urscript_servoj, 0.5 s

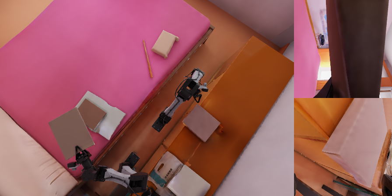R joints -89 131 89 -82 42 58, -110 -534 398, -68 41 -61, -40 48 78, 97. L joints 31 57 29 32 49 -94, 326 274 653, 94 -32 4, -4 2 100, 21. Camera 56 -87 1728, 12 -15 -98, -79 -62 0
servoj([-1.5563, 2.2913, 1.5481, -1.4368, 0.7399, 1.0068]) # right
rq_move(2) # right
servoj([0.5397, 0.9887, 0.4995, 0.5569, 0.8630, -1.6325]) # left
rq_move(201) # left

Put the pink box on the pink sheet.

servoj([-1.2825, 2.4107, 1.3306, -1.4315, 0.9224, 1.1296]) # right
rq_move(0) # right
rq_move(255) # left
